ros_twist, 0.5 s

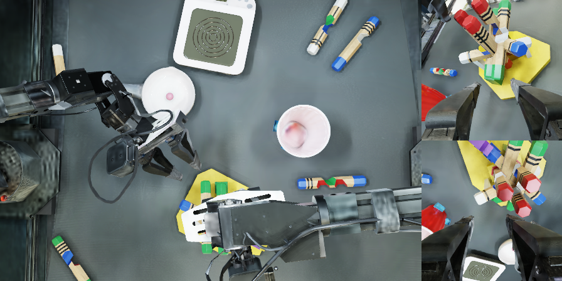R -55 -7 180, -1 -1 -100, -22 98 -1, 37. L 2 83 108, -67 -60 -43, -38 78 -49, 37. Camera 7 -5 863, 7 6 -100, 0 -100 -6

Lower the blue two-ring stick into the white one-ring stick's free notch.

right_twist: {linear: {x: 0.013, y: -0.098, z: -0.013}, angular: {x: 0.00, y: 0.01, z: -0.69}}
right_gripper: {position: 0.038}
left_twist: {linear: {x: -0.019, y: 0.039, z: 0.050}, angular: {x: -0.07, y: -0.12, z: 0.52}}
left_gripper: {position: 0.038}
